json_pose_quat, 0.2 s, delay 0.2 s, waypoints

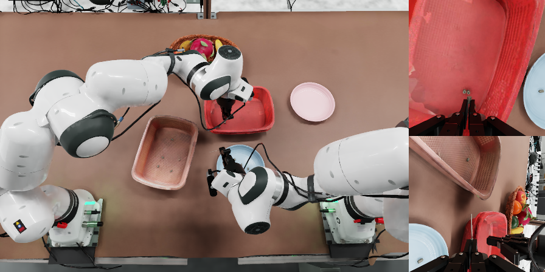R 190 -46 135, 79 21 -58, 56 15 82, 4. L 358 -66 80, -15 -4 -99, -95 -27 15, 5. Camera -89 23 1049, 35 0 -94, -1 -100 0
{"right": {"position": [0.190, -0.046, 0.135], "rotation": [0.281, 0.538, 0.706, 0.365], "gripper": 0.004}, "left": {"position": [0.358, -0.066, 0.080], "rotation": [0.061, 0.794, -0.603, -0.048], "gripper": 0.005}}

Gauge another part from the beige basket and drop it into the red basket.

{"right": {"position": [0.190, -0.046, 0.136], "rotation": [0.280, 0.540, 0.704, 0.366], "gripper": 0.000}, "left": {"position": [0.366, -0.065, 0.070], "rotation": [0.052, 0.794, -0.604, -0.043], "gripper": 0.022}}
